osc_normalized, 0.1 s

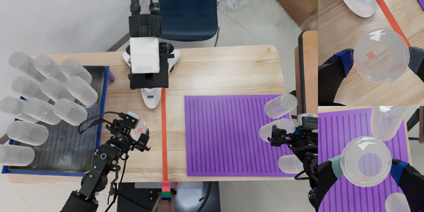R 271 -415 148, 65 -6 -76, -10 -100 -1, 60. L 285 95 138, 58 -32 -74, -47 -88 1, 66. Camera 141 -13 868, 29 4 -96, 0 -100 -5

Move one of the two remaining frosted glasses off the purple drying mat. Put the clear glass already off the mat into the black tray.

[0.019, 0.179, -0.001, 0.000, -0.005, 0.082, 0.09, -0.005, 0.078, 0.114, -0.001, 0.001, 0.011, -0.02]
